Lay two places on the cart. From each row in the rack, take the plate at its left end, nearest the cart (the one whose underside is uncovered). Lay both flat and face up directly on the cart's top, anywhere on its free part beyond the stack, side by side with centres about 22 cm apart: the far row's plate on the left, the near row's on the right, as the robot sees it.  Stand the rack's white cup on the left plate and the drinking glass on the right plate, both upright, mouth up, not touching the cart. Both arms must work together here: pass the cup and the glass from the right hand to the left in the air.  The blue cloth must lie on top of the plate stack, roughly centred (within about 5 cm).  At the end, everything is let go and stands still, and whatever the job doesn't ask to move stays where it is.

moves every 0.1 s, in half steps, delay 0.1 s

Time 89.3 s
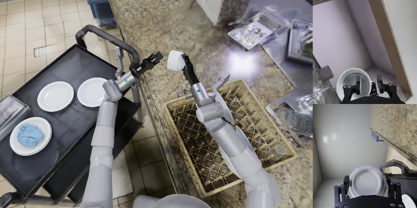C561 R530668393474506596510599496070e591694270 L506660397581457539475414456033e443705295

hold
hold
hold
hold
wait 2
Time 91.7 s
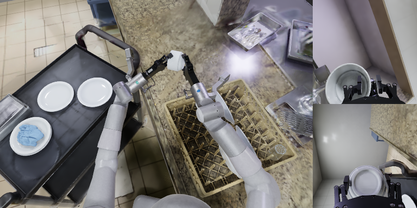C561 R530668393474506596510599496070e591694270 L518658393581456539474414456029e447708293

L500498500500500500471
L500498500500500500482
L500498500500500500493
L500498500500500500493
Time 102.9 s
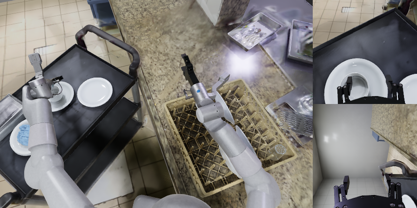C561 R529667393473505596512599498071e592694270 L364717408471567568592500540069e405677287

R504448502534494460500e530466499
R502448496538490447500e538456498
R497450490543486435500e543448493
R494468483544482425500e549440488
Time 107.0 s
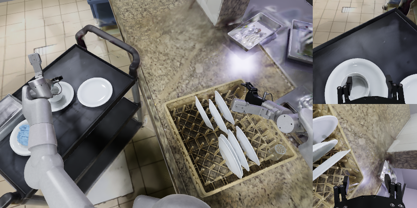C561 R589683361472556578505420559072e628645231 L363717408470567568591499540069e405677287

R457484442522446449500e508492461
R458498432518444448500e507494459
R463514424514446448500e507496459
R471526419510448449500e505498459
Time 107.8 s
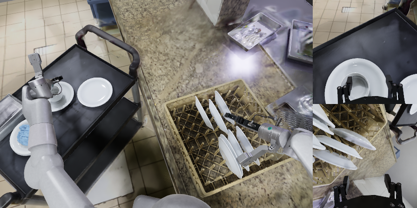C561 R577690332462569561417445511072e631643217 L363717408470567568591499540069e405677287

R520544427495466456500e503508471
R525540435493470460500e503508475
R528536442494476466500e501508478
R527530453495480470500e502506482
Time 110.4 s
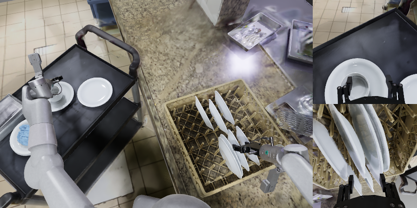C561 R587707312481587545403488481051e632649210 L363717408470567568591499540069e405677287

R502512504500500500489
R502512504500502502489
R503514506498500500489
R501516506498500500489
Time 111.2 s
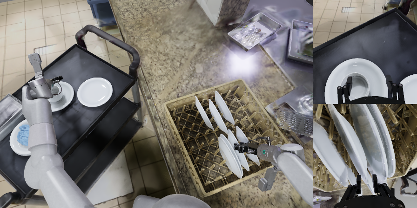C561 R587711313480587545403488481022e633650211 L363717408470567568591499540069e405677287

R499510506
R498506504
R498506504
R500508504
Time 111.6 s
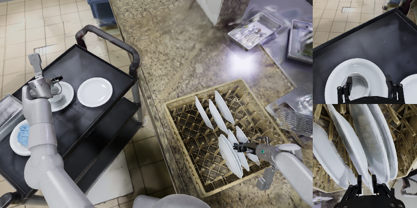C561 R587713314481587545403488481020e633650212 L363717408470567568591499540069e405677287

R500510504
R501510506
R499510506
R500508504
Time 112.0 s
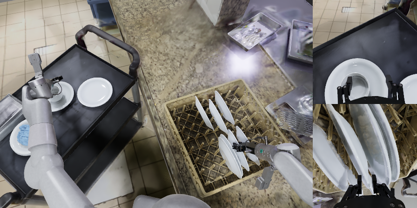C561 R587714315481587545403488481020e633650213 L363717408470567568591499540069e405677287

R500508502
R500508504
R501510506
R501508506
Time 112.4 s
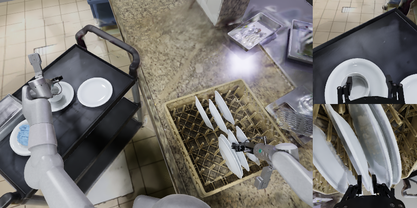C561 R587715315481587545403488481020e633650214 L363717408470567568591499540069e405677287

R500506502
hold
R500502500500500500494
R500502500500500500494
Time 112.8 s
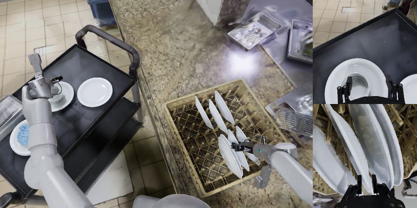C561 R587716316481587545403488481019e632650214 L363717408470567568591499540069e405677287

R500502500500500500491
R500502500498500500492
R500500500498500500493
R502500502500500500495
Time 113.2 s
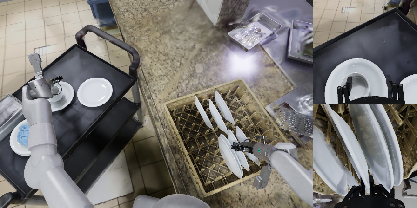C561 R586716316480587545403488481009e632649215 L363717408470567568591499540069e405677287

R502500500500500500495
R502500500500500500495
R500500500500500500504
hold
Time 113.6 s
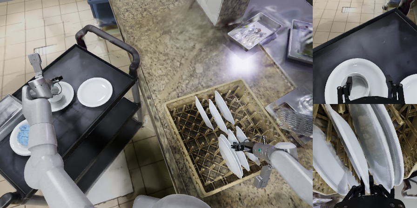C561 R587716316481587545403488481009e632649215 L363717408470567568591499540069e405677287

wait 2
R500500502
R498500504498500500500
R497502510496502498500
R496502515494502499500
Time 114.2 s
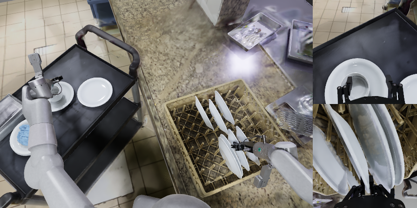C561 R587716317481588544402488481009e632649216 L363717408470567568591499540069e405677287

R494502519494502499500
R494502519494502497500
R492502519494500497500
R490502519494500499500
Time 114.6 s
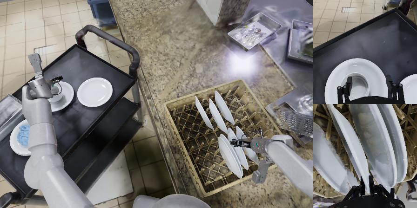C561 R586716320483590540402489484008e630645222 L363717408470567568591499540069e405677287

R490502519494500499500
R490504517492502499500
R488504517492502499500
R488504517494500499500
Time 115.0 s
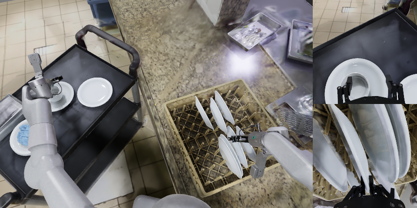C561 R586716324485592536402489486008e628641229 L363717408470567568591499540069e405677287

R488506517494500499500
R488506515492500499500
R489504509
R489504509496500500500
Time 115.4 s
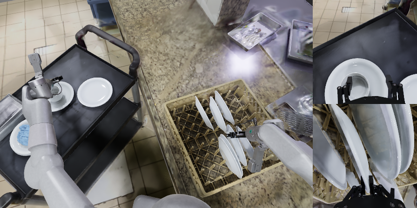C561 R585717327487594533401490488008e625638235 L363717408470567568591499540069e405677287

R489504509496500500500
R489506509496500500500
R489506509496500500500
R493504509496500498500
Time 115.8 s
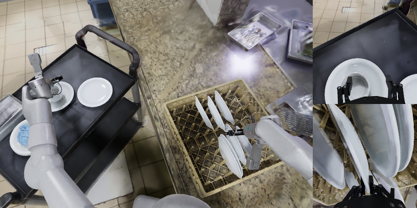C561 R584718329487594530401490489008e623637238 L363717408470567568591499540069e405677287

R493504509496500498500
R495504509
R495504507
R495504507496500500500
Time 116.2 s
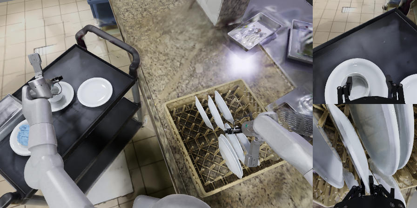C561 R584718331488595528401491490008e621636241 L363717408470567568591499540069e405677287

R495504507
R495504507496502498500
R495504507
R495504507
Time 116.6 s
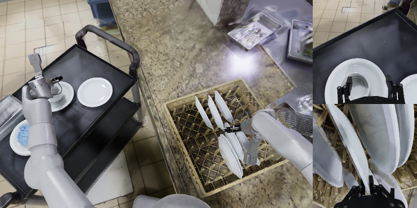C561 R583718332489596526401491491008e619635243 L363717408470567568591499540069e405677287

R495504507498500500500
R495504507496500500500
R493504509
R493504505
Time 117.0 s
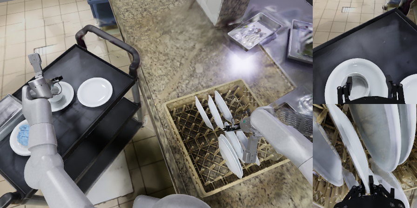C561 R583719334489596525401491492008e618635246 L363717408470567568591499540069e405677287

R492504501
R492502501
R492502501
R492502499
R492502499
R492502499
R494502499
R494502499
R494502499
R494502499
R494502499
R494502499
R494502499
R494502501498500500500
R494502503
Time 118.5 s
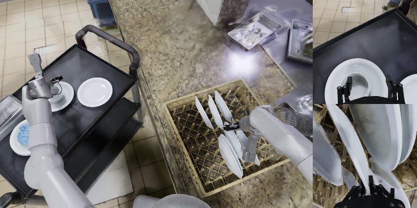C561 R583719334490596524401491492008e617635247 L363717408470567568591499540069e405677287

R494502505496500500500
R495502507
R495502507496500498500
R495502507
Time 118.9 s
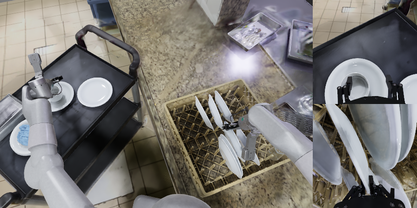C561 R583719335490597523401492492008e616635249 L363717408470567568591499540069e405677287

R493504509496502498500
R493504509
R494502505
R494502505496500500500
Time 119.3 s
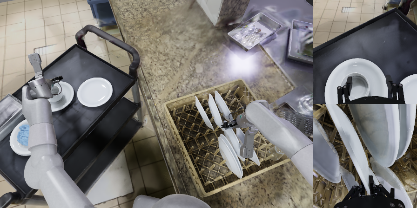C561 R582720337492597521400493493008e613634251 L363717408470567568591499540069e405677287

R495502507
R495502507
R496500504
hold
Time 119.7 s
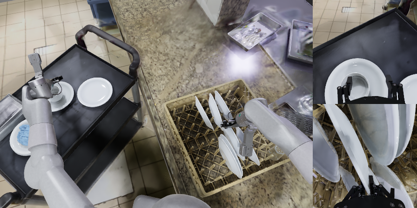C561 R582720338492598519400493494008e612634253 L363717408470567568591499540069e405677287

hold
hold
R498500500498500500515
R498500500500500500515
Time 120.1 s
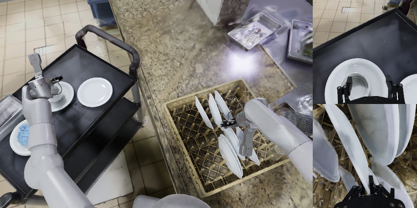C561 R582720338491598519400492494009e612634253 L363717408470567568591499540069e405677287

R500498500500500500512
R504496502
R504496504
R502496502
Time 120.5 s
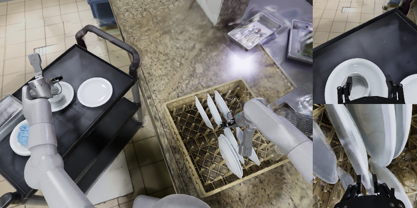C561 R581721338491598518401492494022e612634254 L363717408470567568591499540069e405677287

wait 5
R500496500
R502490498
R502480496
R502472496
